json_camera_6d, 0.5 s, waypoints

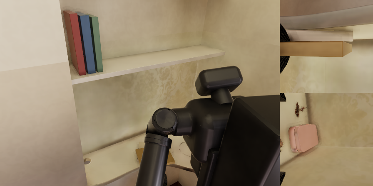R 487 230 1091, -27 -19 94, 96 -11 25, 105. L 105 412 1086, -6 -47 88, 0 -88 -47, 18. Camera 914, 0 -88 -48
{"right": {"position": [0.487, 0.230, 1.091], "rotation": [-0.056, -0.976, -0.212, 0.962, -0.110, 0.249], "gripper": 0.105}, "left": {"position": [0.105, 0.412, 1.086], "rotation": [-0.998, 0.029, -0.054, -0.001, -0.884, -0.467], "gripper": 0.018}}

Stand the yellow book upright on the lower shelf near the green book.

{"right": {"position": [0.487, 0.230, 1.091], "rotation": [-0.056, -0.976, -0.212, 0.962, -0.110, 0.249], "gripper": 0.105}, "left": {"position": [0.089, 0.239, 1.081], "rotation": [-0.887, -0.336, 0.318, 0.192, -0.892, -0.408], "gripper": 0.000}}
